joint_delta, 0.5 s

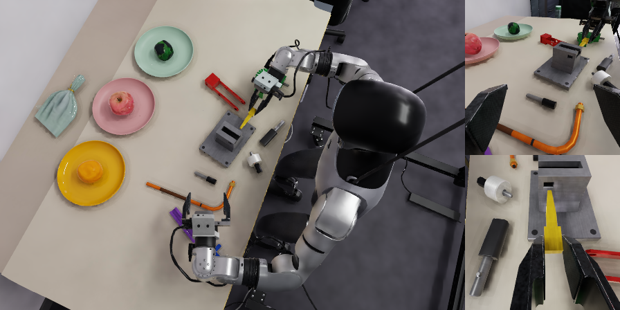R joints -23 -48 11 -1 20 15 68, 265 -105 60, 17 85 -50, 98 -19 2, 16. L joints -14 47 17 12 -30 6 -84, 272 189 121, 40 -90 -20, -92 -40 -1, 82. Camera 153 304 972, 12 -27 -96, -91 -40 0

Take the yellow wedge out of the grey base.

R564484465451516518466484
